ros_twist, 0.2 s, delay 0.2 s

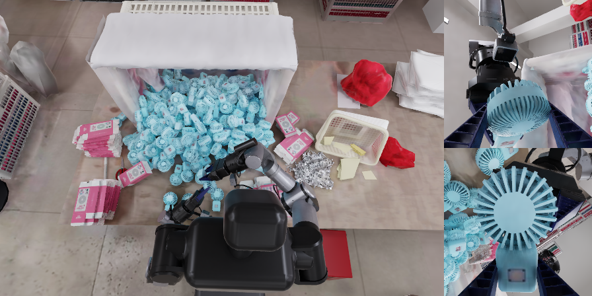R 312 147 302, -20 75 -63, -84 20 50, 43. L 278 111 261, 52 -72 45, 55 -11 -83, 72. Camera -8 58 1348, 41 0 -91, 2 -100 1

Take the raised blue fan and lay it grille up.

right_twist: {linear: {x: 0.001, y: -0.007, z: -0.011}, angular: {x: -0.01, y: 0.00, z: 0.00}}
right_gripper: {position: 0.000}
left_twist: {linear: {x: -0.002, y: -0.001, z: 0.007}, angular: {x: 0.00, y: -0.04, z: 0.00}}
left_gripper: {position: 0.087}
